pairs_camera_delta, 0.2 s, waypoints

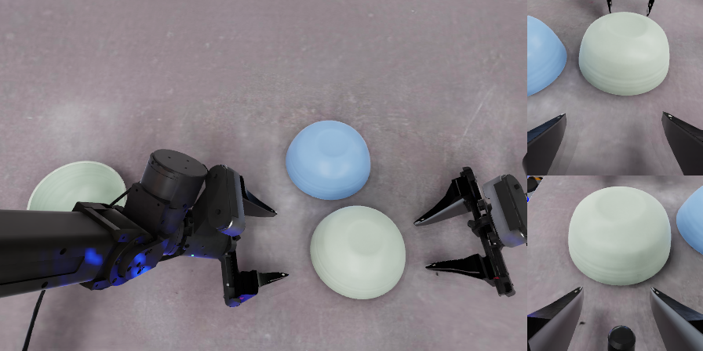R 227 95 605, -79 35 51, -5 -86 51, 61. L 13 93 598, 81 19 55, 14 85 -51, 88. Camera 604, 0 -49 -87

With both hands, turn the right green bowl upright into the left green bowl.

R: position x=+0 y=+0 z=+0 rotation rx=+0.0 ry=+0.1 rz=+0.0 grip=-1 | L: position x=+12 y=+0 z=-2 rotation rx=+0.9 ry=+4.2 rz=+0.3 grip=+1
